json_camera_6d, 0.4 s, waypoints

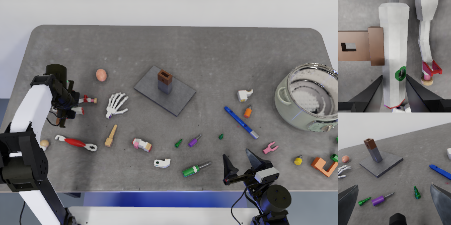R 216 135 813, -37 -75 55, 89 -11 45, 88. L -348 -10 942, -2 27 96, 11 -96 27, 26. Camera 928, 2 -43 -90
{"right": {"position": [0.216, 0.135, 0.813], "rotation": [0.275, -0.654, -0.705, 0.888, -0.109, 0.448], "gripper": 0.088}, "left": {"position": [-0.348, -0.010, 0.942], "rotation": [-0.994, -0.112, 0.010, 0.111, -0.956, 0.273], "gripper": 0.026}}

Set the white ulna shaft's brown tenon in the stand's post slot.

{"right": {"position": [0.216, 0.135, 0.813], "rotation": [0.275, -0.654, -0.705, 0.888, -0.109, 0.448], "gripper": 0.088}, "left": {"position": [-0.261, -0.088, 0.946], "rotation": [-0.969, -0.242, 0.045, 0.235, -0.964, -0.126], "gripper": 0.000}}
